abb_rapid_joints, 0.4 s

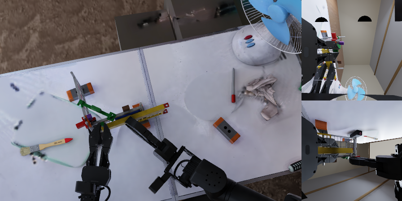R joints 7 -24 39 -92 76 7 -21, 435 -7 112, 86 52 3, -3 -1 100, 26. L joints 5 38 -42 -96 17 -29 20, 433 81 164, 92 -40 6, -40 -92 -2, 12. Camera 150 21 1112, 32 -11 -94, -33 -94 0
T_ROB_R: MoveAbsJ [7.2,-23.9,38.5,-92.2,76.0,6.9,-20.6], vmax, fine, tool0;
T_ROB_R: g_MoveTo 26.4;
T_ROB_L: MoveAbsJ [5.4,37.5,-42.4,-96.4,17.1,-29.5,20.3], vmax, fine, tool0;
T_ROB_L: g_MoveTo 12.0;

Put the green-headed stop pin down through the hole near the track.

T_ROB_R: g_MoveTo 0.0;
T_ROB_L: MoveAbsJ [5.2,37.1,-42.6,-95.2,16.9,-30.1,19.9], vmax, fine, tool0;
T_ROB_L: g_MoveTo 9.3;
